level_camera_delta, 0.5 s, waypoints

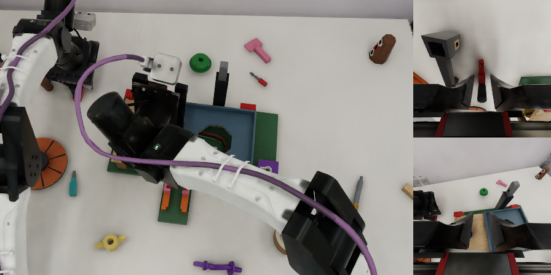R -41 694 436, 25 26 93, 97 0 -26, 43. L -258 845 555, 5 92 38, 99 0 -13, 43. Camera 863, 4 90 44, 100 -4 0

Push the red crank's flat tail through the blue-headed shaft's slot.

R500501500500500500502 L500500500500500500457
